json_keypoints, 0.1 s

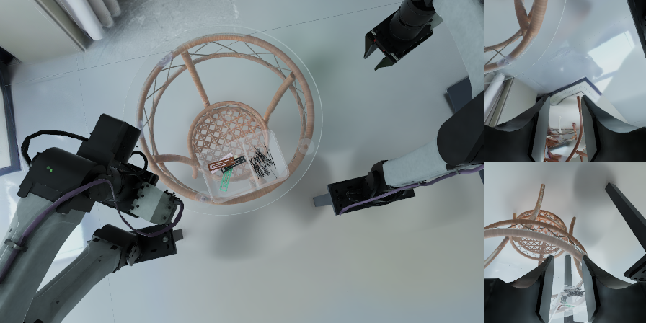R 286 -348 154, 6 -16 -99, -92 -38 1, 32. L 137 259 149, 2 -2 -100, -81 59 -2, 36. Camera 9 27 784, 18 -4 -98, -23 -97 0
{"right": {"points": [279.1, -329.1, 272.8, 310.0, -337.9, 154.3, 262.2, -357.8, 154.7]}, "left": {"points": [135.0, 260.5, 268.6, 114.5, 275.0, 147.9, 159.6, 242.2, 149.2]}}

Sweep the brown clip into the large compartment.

{"right": {"points": [279.1, -329.2, 272.8, 309.7, -338.1, 154.3, 262.4, -357.7, 154.6]}, "left": {"points": [134.9, 261.4, 270.6, 112.2, 278.2, 150.6, 157.9, 245.1, 150.6]}}
